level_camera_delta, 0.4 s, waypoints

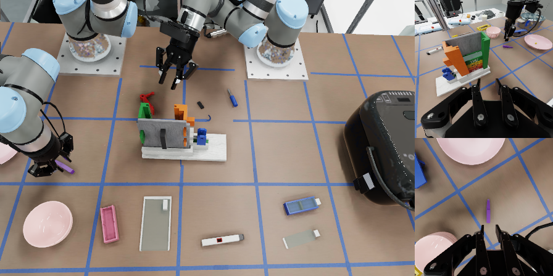R -372 748 301, -3 100 6, 49 -3 87, 32. L -80 658 542, -35 69 -64, -88 0 48, 41. Camera 823, 6 88 47, 100 -7 0

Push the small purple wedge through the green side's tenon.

R496557504501501500501 L500500500500500500501
